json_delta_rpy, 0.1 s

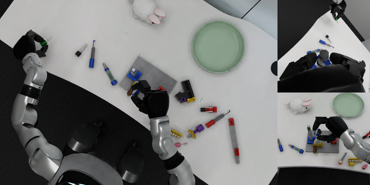R 313 30 202, 1 81 -59, 72 41 57, 25, tips -10 58 134, -11 92 132, -47 33 64. L 306 415 71, 44 -23 -87, 47 88 0, 13, tips 3 71 122, 6 92 129, 44 39 55. Camera 242 -26 1392, 6 4 -100, 50 -87 0

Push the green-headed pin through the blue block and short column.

{"right": {"position": {"x": 1.1, "y": -0.5, "z": 6.8}, "rotation": {"roll": -3.5, "pitch": -6.4, "yaw": -0.2}, "grip": 0.00}, "left": {"grip": 0.00}}
